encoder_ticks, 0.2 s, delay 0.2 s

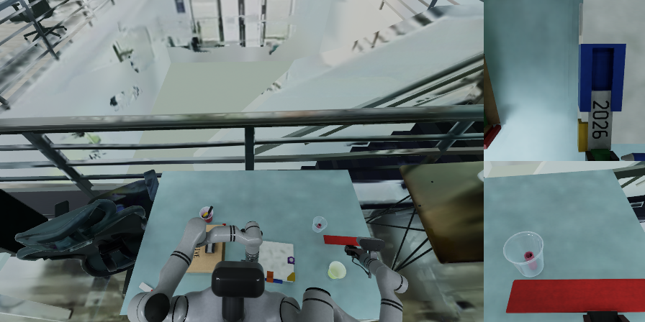R joints -20 75 -73 -88 -101 -58 153, 289 -528 104, 58 0 -81, -5 -100 -3, 35. L joints -93 -114 140 62 87 83 -256, 177 -51 73, -25 2 -97, -11 -99 0, 20. Camera -72 -48 1233, 62 4 -78, 2 -100 -3
1816,2900,1216,1049,900,1390,3787,35,985,748,3644,2751,3038,2998,-862,20

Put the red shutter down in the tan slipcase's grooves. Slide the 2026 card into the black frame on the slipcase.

1860,2826,1242,950,873,1272,4020,0,988,782,3680,2866,3016,2966,-947,18
